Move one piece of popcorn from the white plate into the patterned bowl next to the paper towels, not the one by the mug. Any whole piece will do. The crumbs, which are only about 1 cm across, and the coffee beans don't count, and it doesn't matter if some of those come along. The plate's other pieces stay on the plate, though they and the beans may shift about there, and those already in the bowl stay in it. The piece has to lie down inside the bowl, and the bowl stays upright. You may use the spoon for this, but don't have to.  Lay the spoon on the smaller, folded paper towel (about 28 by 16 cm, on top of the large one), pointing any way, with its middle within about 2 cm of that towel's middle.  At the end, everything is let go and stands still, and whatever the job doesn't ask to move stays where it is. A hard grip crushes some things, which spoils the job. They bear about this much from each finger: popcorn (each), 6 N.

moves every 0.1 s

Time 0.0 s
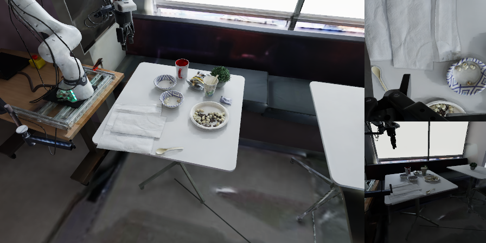C548 R435650500502598481516519597088e317577533

R505508491501499501460
R510517483501498502460
R516526473502497503461
R521532466502496504471
R521532464502495504480
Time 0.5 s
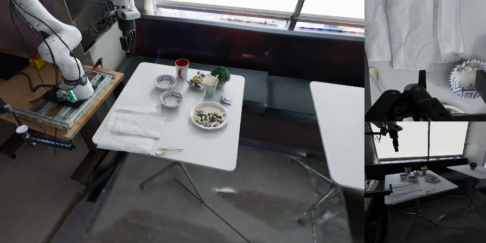C548 R439656494499599483514517598052e323575531

R522532463502495504489
R524530463502495504500
R525529463502495504500
R520521471501495503500
R520521471501495503500
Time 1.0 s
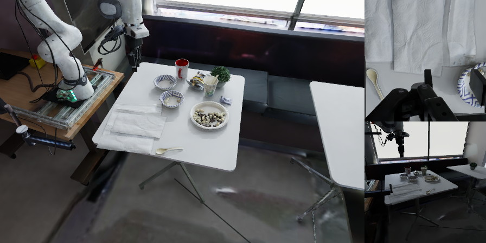C548 R445668483495599486509514599046e337572525

R521522469501495503500
R523525465501495503500
R519520471501496502500
R520523470501496503500
R521524468501495503500
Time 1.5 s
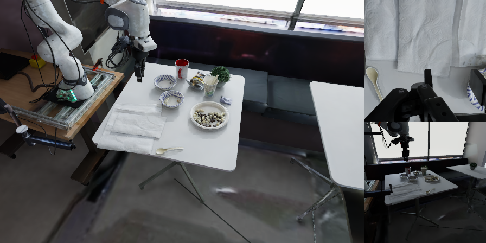C548 R450676474491599488505512599046e349572520

R523527465501494503500
R519522470501495502500
R520524469501496503500
R521525468501495503500
R524527464501495503500
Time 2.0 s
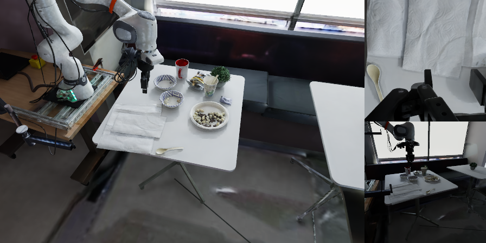C548 R456686465488599490500510600046e362574513

R520522470501496502500
R520524469501496503500
R521525467501495503500
R523528464501494503500
R519522470501495503500
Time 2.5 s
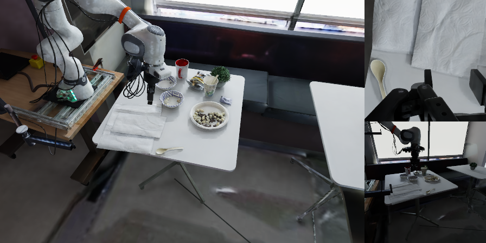C548 R462695455484598492496507600046e374578507

R520525468501496503500
R521526467501495503500
R523528464501495503500
R518522470501496503500
R518524469501496504500
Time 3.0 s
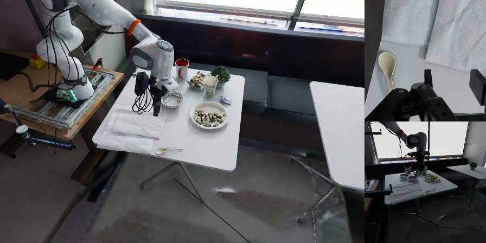C548 R468704445482598494492505600046e385586499

R519525468502495504500
R520528465502495505500
R515522472502496505500
R515524471502496505500
R516526470502496505500
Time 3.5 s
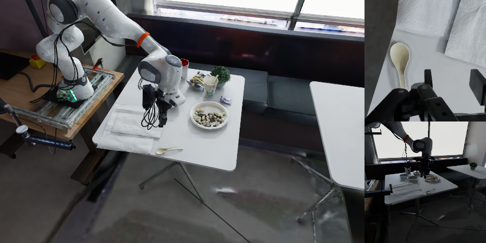C548 R474714436479598495488503599046e395595493

R518528467502496505500
R514523473502497504500
R514525473501497504500
R513524475501497503500
R512523477501497503500
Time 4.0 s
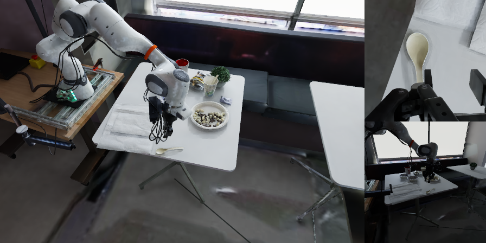C548 R479723427477597496485501599046e402606487

R511521478501498503500
R507515483501498503500
R506513485501499503500
R505510488
R504509489
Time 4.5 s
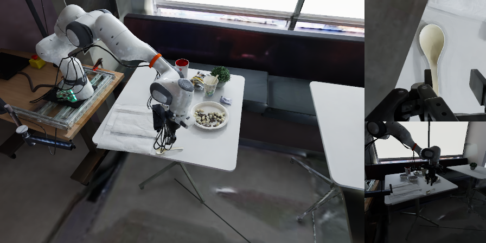C548 R482729423476597496485500599046e406615483

R503508490
R502508491
R501507491
R501507491
R500506492
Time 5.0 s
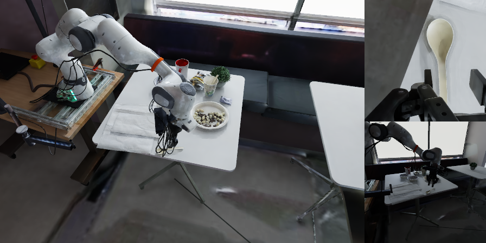C548 R484733420475597496485500599046e408619482

R499504494
R498502496
R497500497
R497499498
R497499498
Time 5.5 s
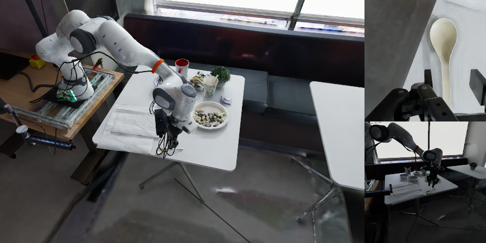C548 R484733419474597496484500599046e408621481

R498500498
hold
hold
hold
hold
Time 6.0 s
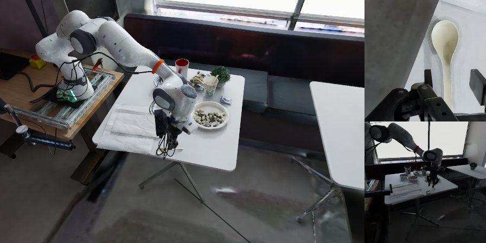C548 R484733419474596496484499599046e408621481

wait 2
R500507501500498500500
R500514502500496500500
R500515502500496499500
R501517501499497499500
R503516500499498498500
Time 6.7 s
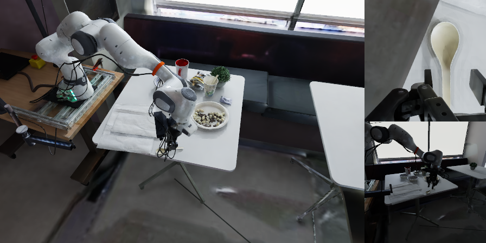C548 R483737419473596497481498598046e409623481

R504515500498498498500
R504514500498498498500
R505510500498498498500
R505510500498498498500
R505510500499499497500
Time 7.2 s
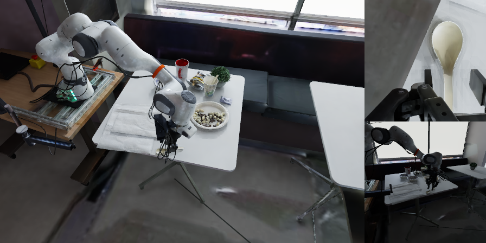C548 R482741419472596496480498598046e410625480

R506511500499499497500
R506509500499499497500
R506507500499499497500
R506505500499499497500
R506503500499499497500
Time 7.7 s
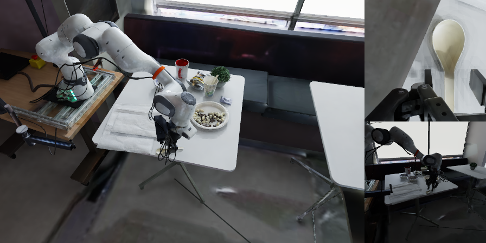C548 R482743419472596496480498598046e410626480

R506503500
R506503500
R504503501
R501502501
hold
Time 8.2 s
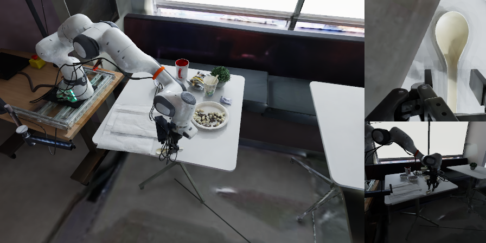C548 R484743419475597495479499598046e410626480

R498500501
R497500501
R498499501
R498498501
R498497501
R499497501
R499497501
R499497501
R499497501
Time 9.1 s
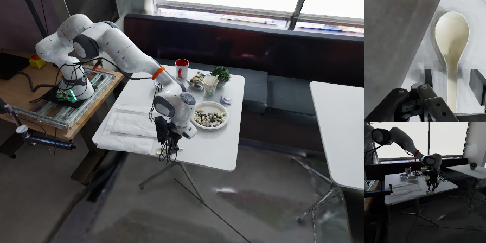C548 R484744419475597495479499598046e410626480

R499498501
hold
hold
hold
hold
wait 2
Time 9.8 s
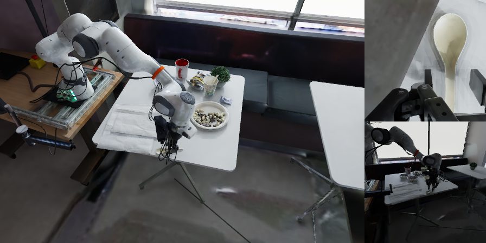C548 R483743420475597495479499598046e410625480

R500500499499500500460
R500500499499500500460
R500500500499501500460
R500500500500501500467
R500500500500501500476
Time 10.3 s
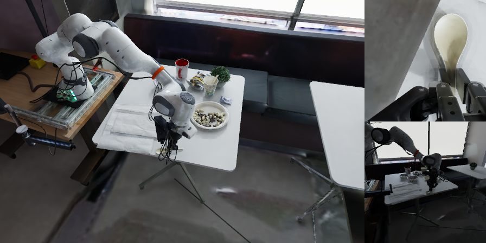C548 R483743419475597495479500598013e410625480

R500500500500501500486
R500500500500501500490
R500500500500500500490
R500500500500500500490
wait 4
R503492504500500498490
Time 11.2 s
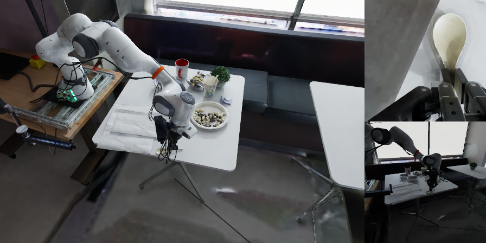C548 R483743419475597495479500598011e409624480

R506484507501500496490
R511475516501501494490
R514469524502502491490
R518470533503505490490
R519473539503507490490
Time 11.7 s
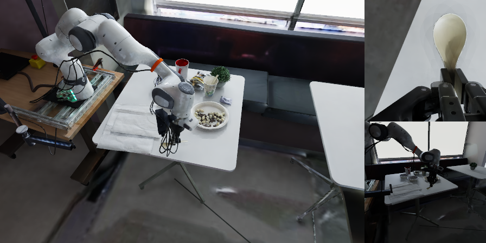C548 R489735425484599495481501598011e407618483

R516480536502507492490
R517486537501508492490
R520491539501509492490
R522493541501510492490
R524493542501511492490
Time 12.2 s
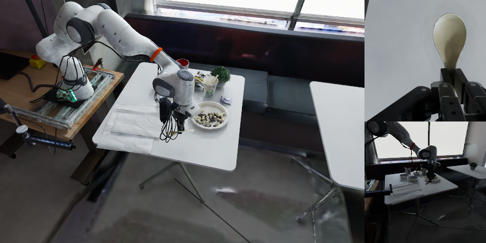C548 R498730439494600497492502600011e406610487

R525492542501511492490
R525491542501512492490
R525491541501512492490
R526491541501512492490
R526491540500512492490
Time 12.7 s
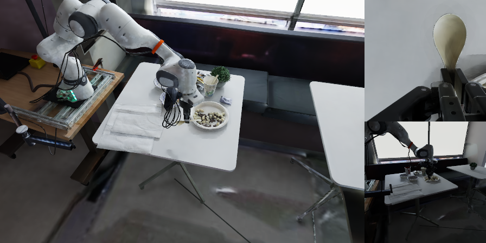C548 R508727454504600498506502600011e406607493

R525491538500511492490
R522492535500510493490
R518493529501509494490
R515494523501508495490
R510496514501505496490
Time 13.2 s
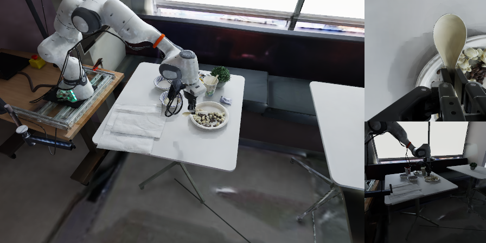C548 R515724466511599497516501599011e407605498

R508497510500504497490
R507497509500504497490
R507497509500504498490
R507497509500504498490
R507497508500503498490
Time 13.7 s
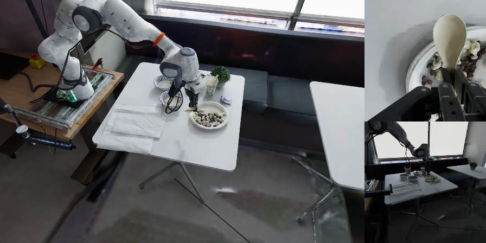C548 R518724470515599496521501598011e407605500

R507498507500503498490
R506498507500503498490
R505498505
R503498503
R502498501
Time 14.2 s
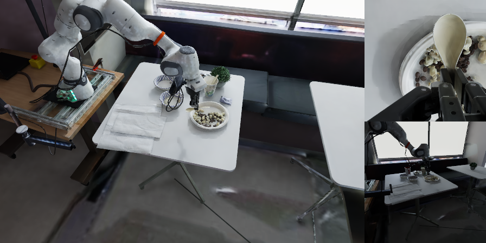C548 R520723473517599496523500597011e407604501

R501499499
R501499499
hold
hold
hold
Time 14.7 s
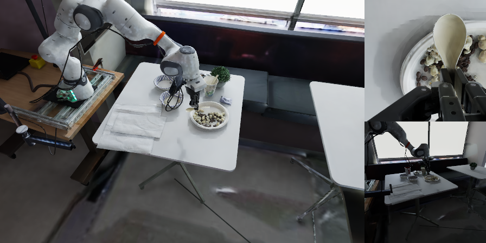C548 R520723473517598496524500597011e407604502

hold
hold
hold
hold
R508502503496497500490
R515504507492494501490
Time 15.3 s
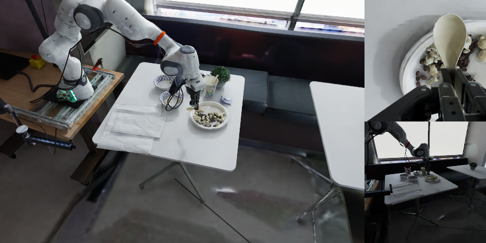C548 R520723473517598495524501597011e408605503

R525506513486490501490
R535509516481487501490
R542513517478487501490
R546517517476486501490
R548519514476486501490
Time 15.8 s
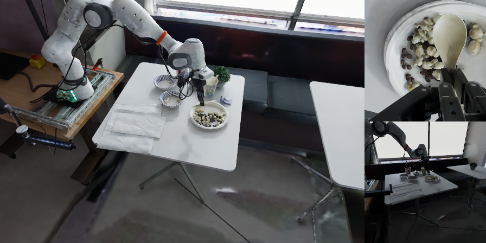C548 R529723482518595476506523597011e413609513

R548519512475486501490
R546519510476487501490
R542517507478489501490
R533515503483493501490
R526516500486495501490
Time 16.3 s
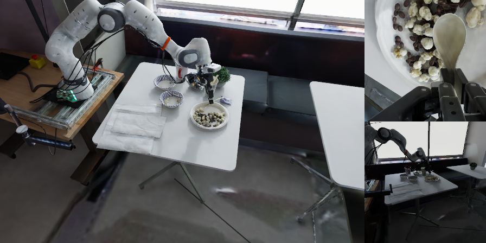C548 R542727488524588458490545589011e419620523

R520517497488497501490
R515515495490498501490
R510516494493500501490
R506516494495501501490
R504516494496502501490
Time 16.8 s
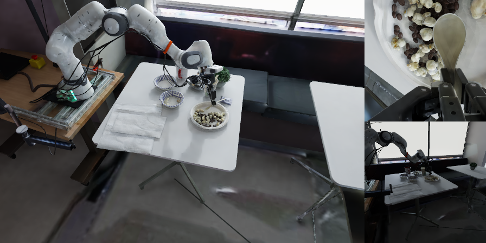C548 R545731489526585454487551585011e422626525

R503515494496502501490
R502516495496501501490
R502516495496501501490
R502515496497501500490
R503513496497501500490
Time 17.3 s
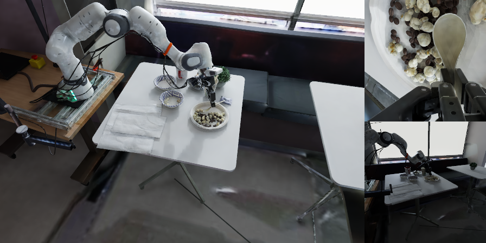C548 R545734488525585453487551585011e422628525

R504510496497501500490
R505509497497501500490
R505508497
R505508497
R503508497
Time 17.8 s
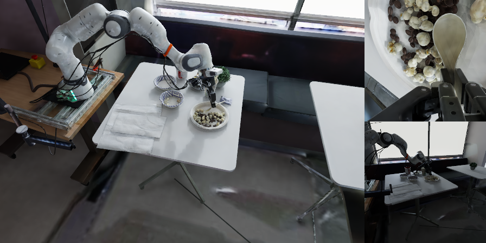C548 R545735488525584452487552584011e423629525

R502506497
R501503498
R500500498
R500498498
R499498499
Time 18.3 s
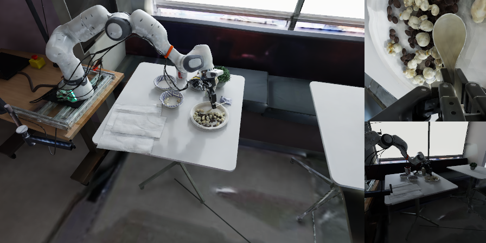C548 R546736487524583450488554583011e423632525

hold
R498500501
R498500502
R498500502
R498500502
R498500502
